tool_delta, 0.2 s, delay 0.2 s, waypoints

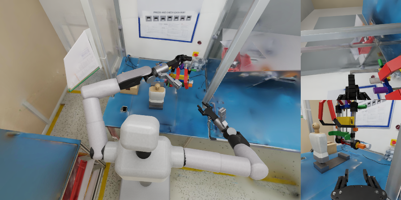R 373 1017 582, -59 0 81, 81 0 59, 38. L 215 716 732, 84 2 54, -5 100 4, 18. Camera 1173, 1 85 52, 100 -1 0

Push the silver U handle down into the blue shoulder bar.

R501501500500500500501 L456466483505504501482
